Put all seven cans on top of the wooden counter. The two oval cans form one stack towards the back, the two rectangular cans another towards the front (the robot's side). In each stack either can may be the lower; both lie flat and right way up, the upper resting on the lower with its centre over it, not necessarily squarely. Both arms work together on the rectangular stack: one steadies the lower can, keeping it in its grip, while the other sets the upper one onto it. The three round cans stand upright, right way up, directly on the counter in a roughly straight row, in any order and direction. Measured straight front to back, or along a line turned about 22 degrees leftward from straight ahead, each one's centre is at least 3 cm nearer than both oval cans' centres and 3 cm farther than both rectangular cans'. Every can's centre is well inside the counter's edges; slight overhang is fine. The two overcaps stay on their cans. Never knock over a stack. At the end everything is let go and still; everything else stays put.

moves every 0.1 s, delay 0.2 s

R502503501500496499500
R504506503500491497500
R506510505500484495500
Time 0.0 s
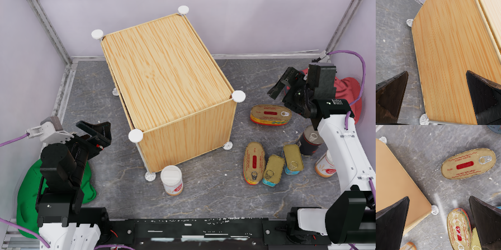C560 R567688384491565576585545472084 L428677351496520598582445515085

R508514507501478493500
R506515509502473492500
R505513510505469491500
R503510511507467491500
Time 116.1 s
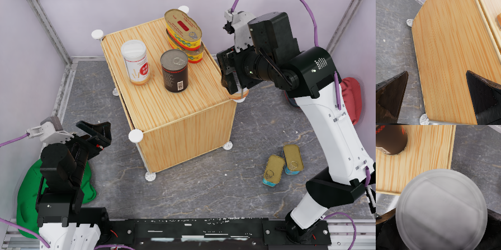C560 R522644370458563565583499555064 L428677351496520598582445515084

R455495529511482511490
R460493526511485511490
R464490524511487511490
R466489523510488511490
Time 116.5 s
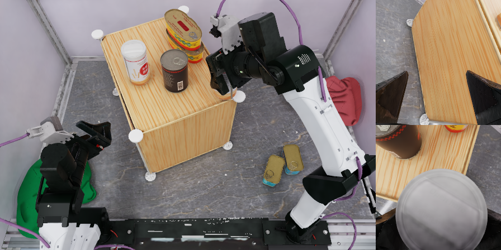C560 R515649374449563558575500566064 L428677351496520598582445515084

R469489522510489511490
R470491522509490510490
R470492521509490510490
R470492521509491510490
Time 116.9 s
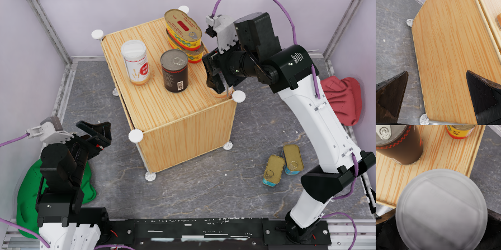C560 R513651376447562558574500567064 L428677351496520598582445515084

R471491519509491510490
R472489518509491510490
R473487516509491511490
R474486516509491511490
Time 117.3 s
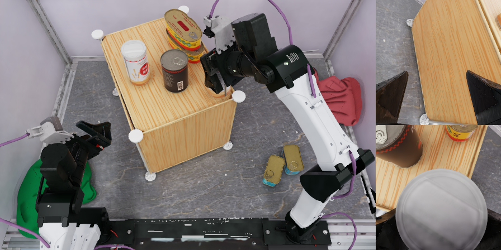C560 R512652377447562558574500567064 L428677351496520598582445515084

R474486515509491510490
R475485514509491510490
R476484514509491510490
R479484513509492509490
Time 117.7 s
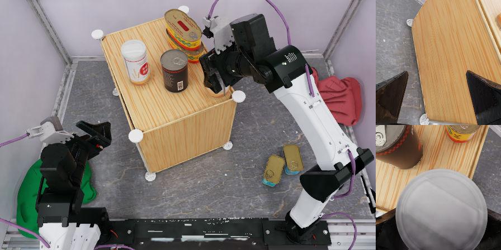C560 R511653378446562557573501568064 L428677351496520598582445515084

R482484511508494509490
R487483510508496507490
R491483508507498506490
R495485507506499505490
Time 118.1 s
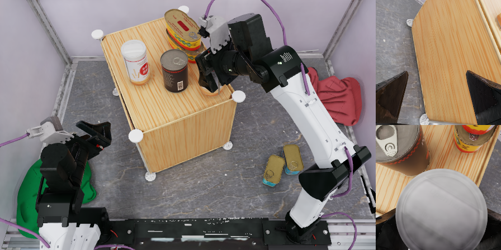C560 R507653379440559555569502572064 L428677351496520598582445515084

R497489505505500503490
R499492503503501502490
R500496501
R502498500
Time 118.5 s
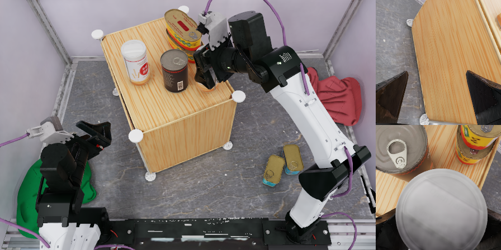C560 R504650381437553556567502574064 L428677351496520598582445515084

R503499499
R503499499
R503499499
R503499499
R503499499
R502499499
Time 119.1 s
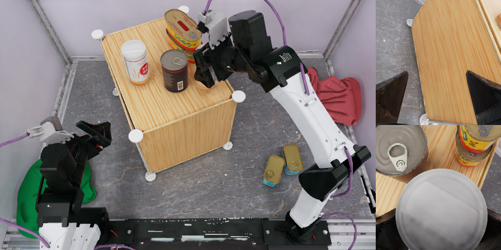C560 R504649382436552557567501574064 L428677351496520598582445515084

R502499499
R502499498
R501499498
R501499498
